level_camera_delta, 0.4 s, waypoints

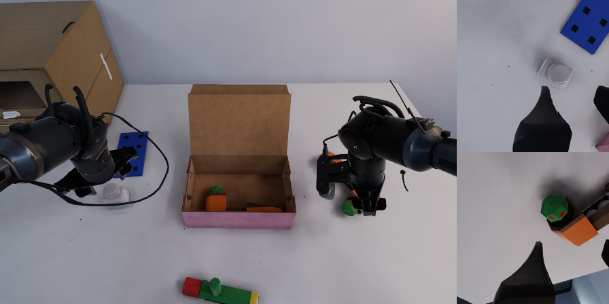R 279 490 308, 36 93 9, 18 -17 97, 65. L -258 460 321, -22 94 26, 79 1 62, 52. Camera 575, -1 76 65, 100 1 0

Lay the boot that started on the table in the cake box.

R501497509509532522501 L500500500500499500499
